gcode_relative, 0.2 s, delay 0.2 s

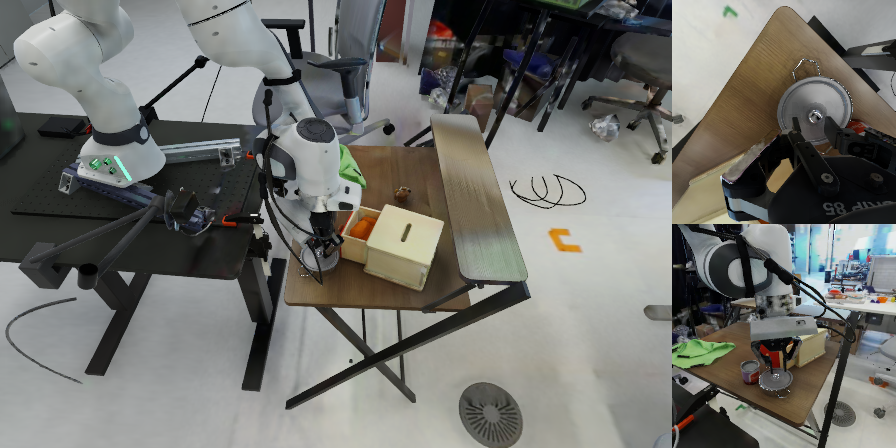R 534 -171 66, 1 -1 -100, -71 71 -1, 35. Camera 644 -761 822, -9 66 -74, 99 13 0

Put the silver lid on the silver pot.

G91 G1 X0.2 Y0.4 Z24.0 A0.0 B0.0 C0.0 S35.7
